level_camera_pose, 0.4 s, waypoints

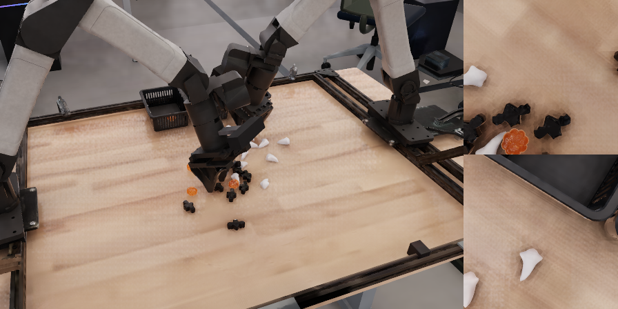R 48 576 916, -32 91 26, 62 0 79, 45. L -37 579 720, 33 92 -21, -52 -1 -85, 41. Camera 595, 0 57 82, 100 0 0
R512644479468591526562500579045 L491645430533592479448499415041

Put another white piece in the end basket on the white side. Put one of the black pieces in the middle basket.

R512644479468591526562500579043 L491645430534592479447500415040
